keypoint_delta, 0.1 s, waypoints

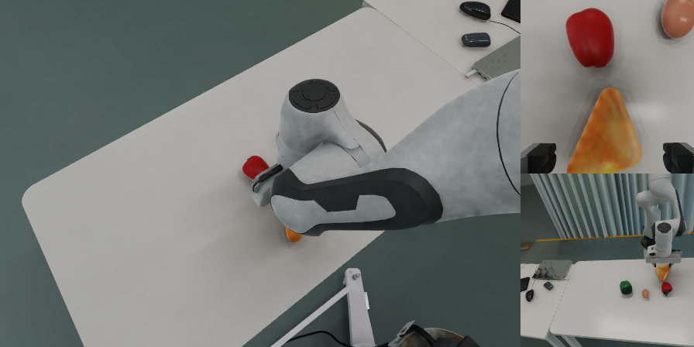R 74 639 304, 0 100 -1, 83 0 56, 77. Camera 755, 0 89 46, 100 0 0

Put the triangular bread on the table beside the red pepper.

R501498499496500499503499505
